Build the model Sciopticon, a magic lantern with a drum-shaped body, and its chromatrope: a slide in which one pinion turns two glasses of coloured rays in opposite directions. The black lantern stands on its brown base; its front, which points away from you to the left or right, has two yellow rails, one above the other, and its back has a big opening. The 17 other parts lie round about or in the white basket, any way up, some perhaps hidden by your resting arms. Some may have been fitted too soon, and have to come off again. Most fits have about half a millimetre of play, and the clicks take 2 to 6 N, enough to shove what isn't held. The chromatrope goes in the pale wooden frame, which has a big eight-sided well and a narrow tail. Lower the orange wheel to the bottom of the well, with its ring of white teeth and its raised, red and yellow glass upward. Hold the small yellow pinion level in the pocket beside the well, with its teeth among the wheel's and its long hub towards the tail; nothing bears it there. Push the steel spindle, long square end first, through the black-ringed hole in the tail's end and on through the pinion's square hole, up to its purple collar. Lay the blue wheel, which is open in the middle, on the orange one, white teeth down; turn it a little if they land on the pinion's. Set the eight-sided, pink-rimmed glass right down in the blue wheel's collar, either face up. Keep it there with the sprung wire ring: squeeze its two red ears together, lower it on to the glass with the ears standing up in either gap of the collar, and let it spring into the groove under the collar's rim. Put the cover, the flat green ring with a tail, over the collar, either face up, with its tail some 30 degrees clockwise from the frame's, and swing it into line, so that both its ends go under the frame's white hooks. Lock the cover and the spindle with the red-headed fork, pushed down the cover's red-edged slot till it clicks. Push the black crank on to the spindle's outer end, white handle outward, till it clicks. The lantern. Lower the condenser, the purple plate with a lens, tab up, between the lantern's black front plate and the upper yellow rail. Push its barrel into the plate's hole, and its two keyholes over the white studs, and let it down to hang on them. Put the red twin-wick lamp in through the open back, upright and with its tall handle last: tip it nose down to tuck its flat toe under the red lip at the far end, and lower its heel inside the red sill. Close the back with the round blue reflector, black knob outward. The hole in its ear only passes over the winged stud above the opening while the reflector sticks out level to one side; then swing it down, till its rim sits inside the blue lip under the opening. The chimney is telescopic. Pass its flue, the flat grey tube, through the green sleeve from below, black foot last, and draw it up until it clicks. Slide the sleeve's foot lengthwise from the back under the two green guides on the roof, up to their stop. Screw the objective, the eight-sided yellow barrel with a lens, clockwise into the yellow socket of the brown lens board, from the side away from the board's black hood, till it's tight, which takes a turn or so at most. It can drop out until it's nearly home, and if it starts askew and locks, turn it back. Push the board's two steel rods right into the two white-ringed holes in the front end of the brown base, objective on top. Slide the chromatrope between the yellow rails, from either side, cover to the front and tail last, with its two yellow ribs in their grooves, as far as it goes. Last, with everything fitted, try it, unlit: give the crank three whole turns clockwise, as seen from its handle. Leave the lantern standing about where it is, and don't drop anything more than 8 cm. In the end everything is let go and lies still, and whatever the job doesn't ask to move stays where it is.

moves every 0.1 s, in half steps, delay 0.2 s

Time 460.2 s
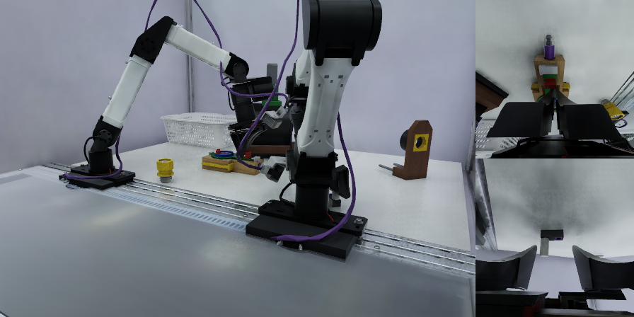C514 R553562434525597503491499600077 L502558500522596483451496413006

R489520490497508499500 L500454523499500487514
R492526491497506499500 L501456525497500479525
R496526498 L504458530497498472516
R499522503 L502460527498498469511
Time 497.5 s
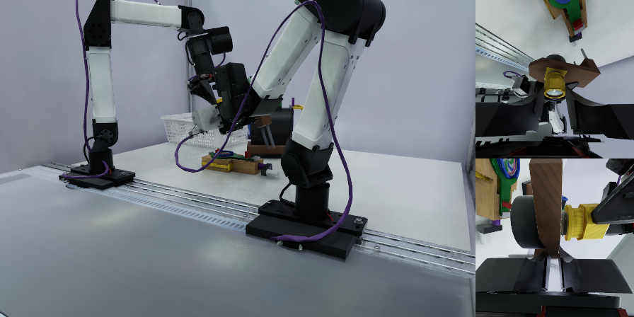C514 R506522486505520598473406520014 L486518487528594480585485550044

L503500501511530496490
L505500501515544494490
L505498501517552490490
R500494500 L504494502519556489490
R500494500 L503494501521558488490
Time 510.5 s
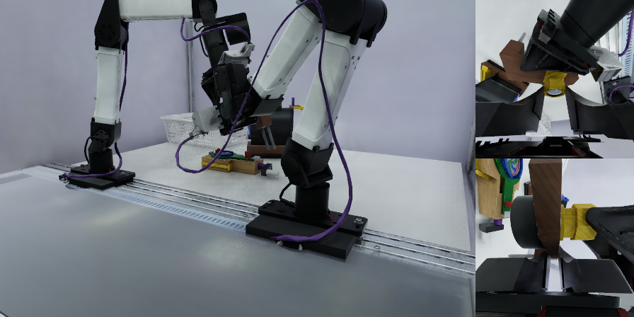C514 R506523486505521598472406521014 L489519483529593479417514447044

R498496501 L496500500523558484490
R498496501 L496502500522558482490
R498496501 L496502500522558482490
R498496501 L496502500522558482490
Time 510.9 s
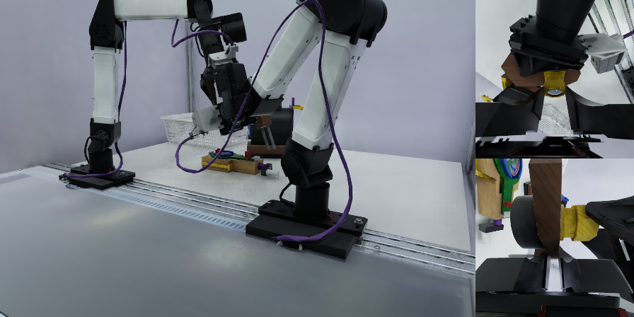C514 R506523486505521598472406521014 L489519483529593479407523472044

L497502502523558484490
R497498502 L495504503523560484490
R497498502 L500500500500500500490
R495498503 L500500500500500500490
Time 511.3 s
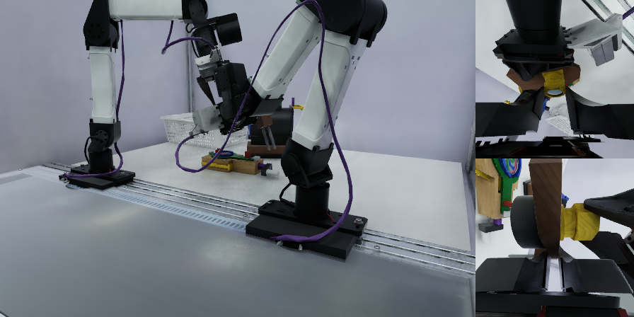C514 R506522485506520598473406521014 L489519483530593478405530497044

R495498503 L501500497498494501490
R497498502
R497498502
R497498502
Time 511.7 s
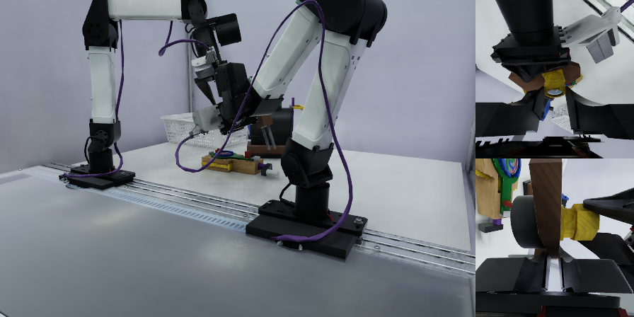C514 R506522486506520598473406521014 L489519483530593478405531502044

L501500497502504499490
L499500498
L500500500503506498490
L498502501503508498490
L498502501503510498490
L498502501503510498490
L497502499503508498490
L497502499502506499490
hold
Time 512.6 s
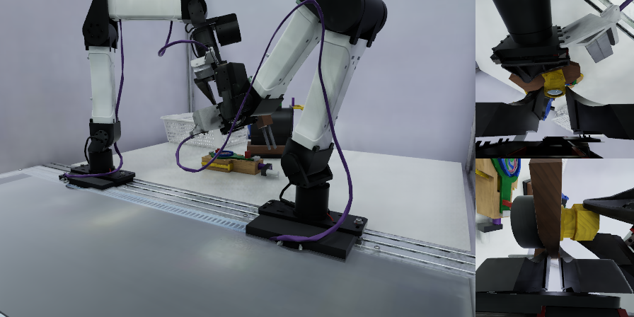C514 R507522486506520598473406521014 L489519483530593478405531504044

hold
hold
hold
hold
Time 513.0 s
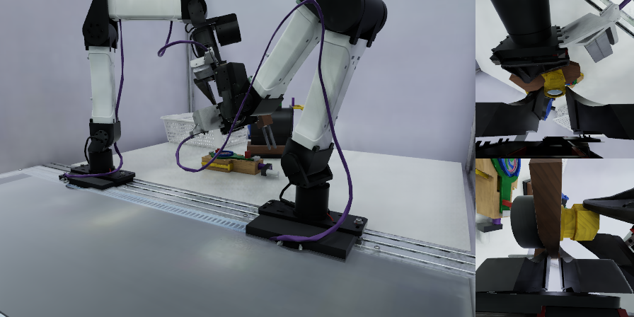C514 R507522486506520598473406521014 L489519483529593479405531506044

hold
hold
hold
hold
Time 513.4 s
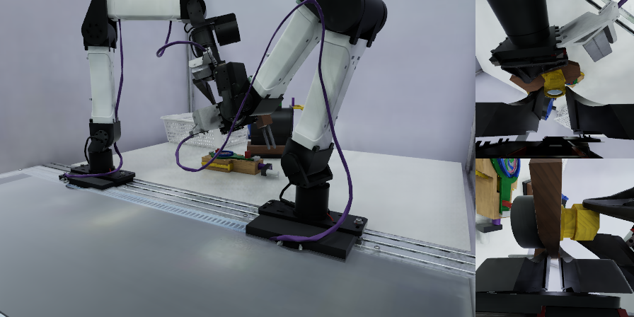C514 R506522486506520598473406521014 L488519483530593479405532507044

L499502498502504499490
L499502498503508498490
L499500498505514497490
L500500500505516497490
L498500501505518497490
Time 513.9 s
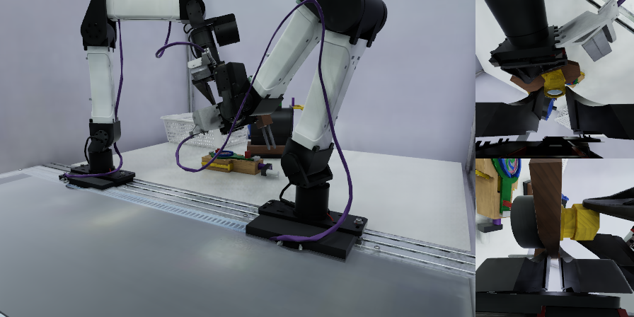C514 R506522486505521598473406521014 L488519483530593479406532509044

L498500501507520496490
L498500501507520496490
L500500500507520496490
L498500501505520497490
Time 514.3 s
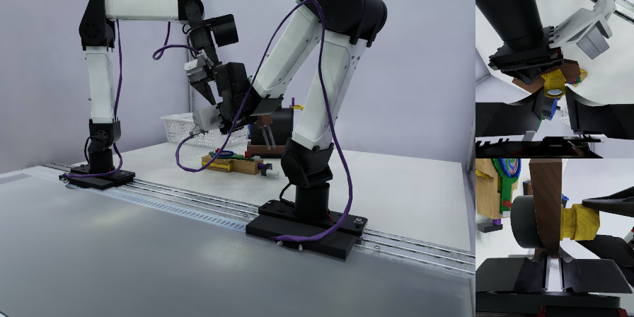C514 R506522486505521598473406521014 L488519483530593479407534516044

L500500500505520497490
L500500500505520497490
L500500500505520497490
L497500499505516497490
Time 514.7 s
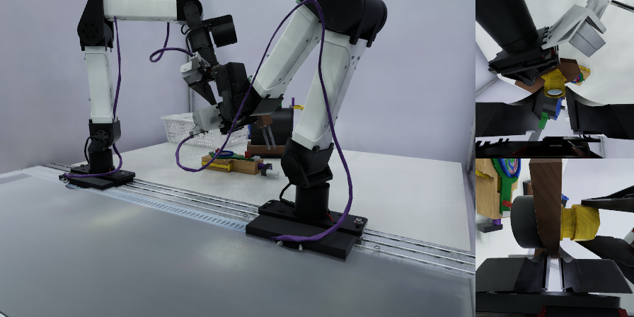C514 R506522486506521598473406521014 L488519483530593479410535525044

L500500500500500500490
L500500500500500500490
hold
hold
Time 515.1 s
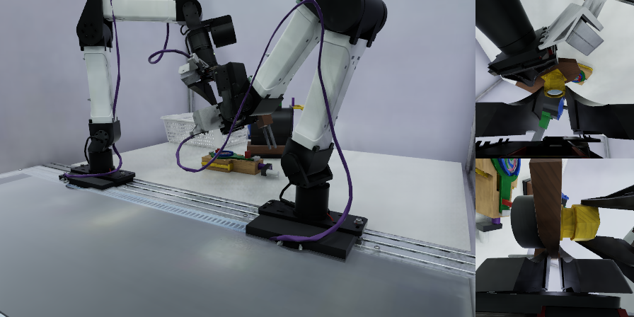C514 R507522486506520598472406521014 L488519483530593479411536529044

L500500500500502500490
L500500500502504499490
L500500500502506499490
L500500500502508499490
L500500500503510498490
L500500500500500500490
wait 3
L500500500500500500518
L500500500500500500518
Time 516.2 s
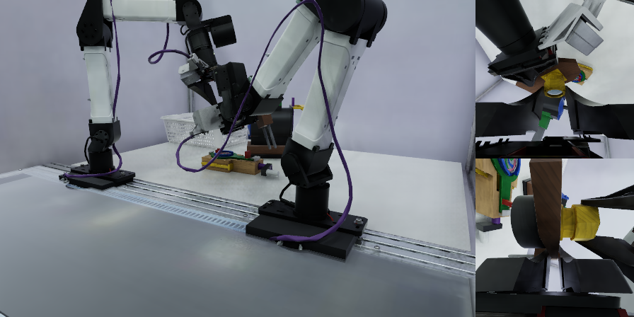C514 R507522486506520598472406521014 L488519483530593479411536529044

L500500500500500500517
R508506498
R520512498496510493490
R520512498496510493490
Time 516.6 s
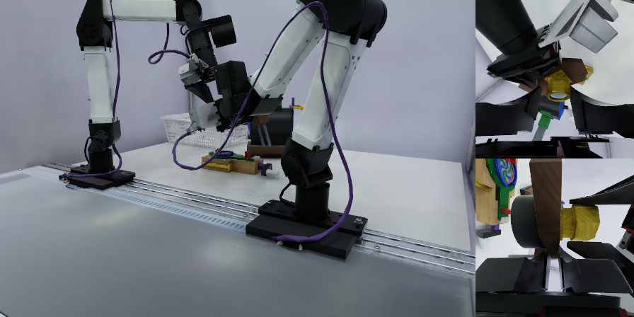C514 R504521486500518598475405518014 L488519483531593479412536530061

R520514498496510493490
R517514497496508493490 L490474506
R512514497496506493490 L483448510
R510514497494504494490 L471438526498490501500
R505514497494502494490 L464434542497482499500
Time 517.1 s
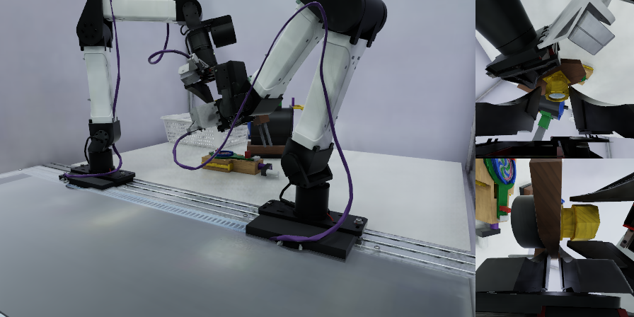C514 R504520486502518598475405518014 L488519483530593479412536530061

R530496499495502503490 L455458554497472502500
R554476501498504513490 L451472555495468503500
R575458502501504521490 L453476551496464500500
R555458498503500521490 L465482535496472500500
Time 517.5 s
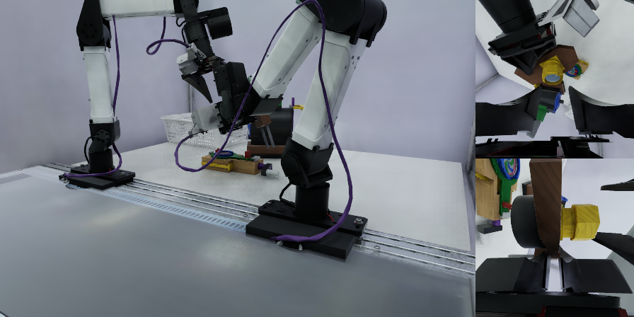C514 R507522486505520598473406521014 L485513489532593480409536523061

R545468501502494522490 L462492534495470503500
R542478508497490523490 L460500538494468506500
R554474512497490530490 L454504548492462507500
R543470510501492525490 L462500539494470506500
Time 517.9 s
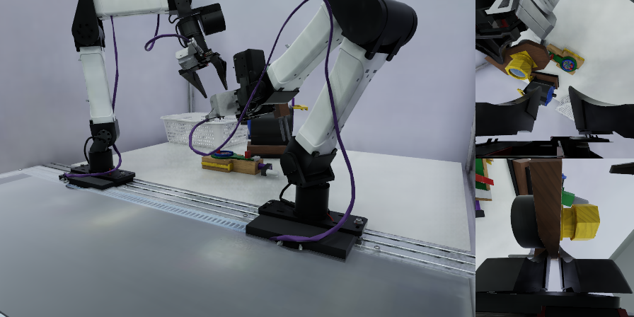C514 R519515486512518598482404520014 L482510494536592483408538512061

R533460513504490530490 L461498537495470503500
R532462518505488532490 L461498537495468503500
R545460522505488536490 L455500545493462504500
R537460515507492531490 L465496535495470503500
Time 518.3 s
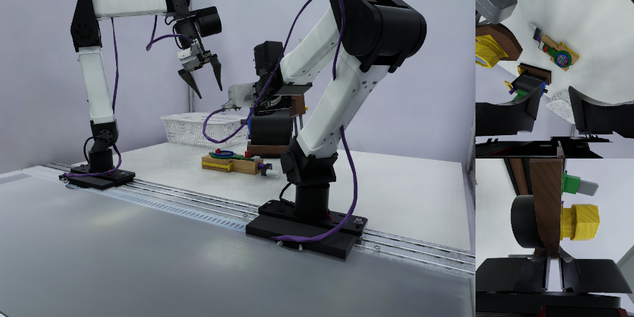C514 R531513487512522597494403523014 L477511502537592486407536497061

R532458518510488533490 L465498535495470503500
R530458524510486536490 L461500537493468504500
R541456529512486540490 L456500547493462504500
R558454535512494544490 L452500552492458502500
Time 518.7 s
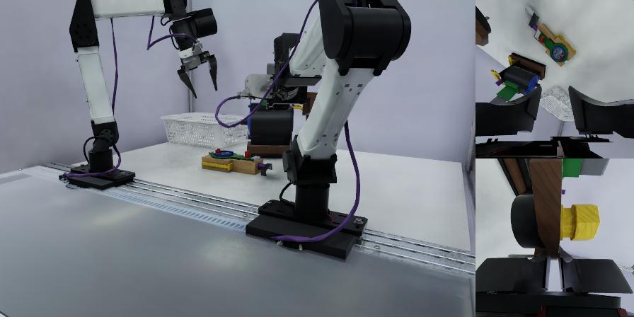C514 R541511488515524596506403524014 L474511507538592490408536485061

R550460540512490544490 L451500550492458502500
R536468541511486542490 L454500544492460502500
R539472542512486544490 L456498547492458502500
R541472546513488546490 L454498548492458502500
